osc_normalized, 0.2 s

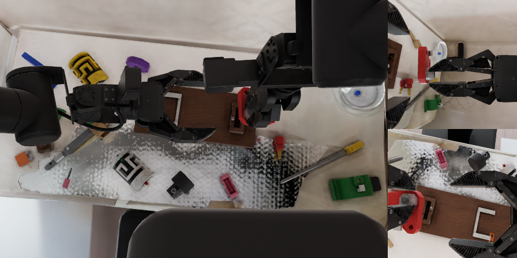R 331 -58 141, -11 12 -99, 98 17 -9, 24. L 337 11 121, 13 -96 -24, -99 -15 7, 93. Camera 135 36 855, 21 2 -98, 9 -100 0

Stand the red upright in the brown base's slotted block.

[0.000, 0.000, 0.000, 0.000, 0.000, 0.000, 1.00, 0.008, -0.045, -0.003, -0.045, 0.002, 0.007, -0.71]
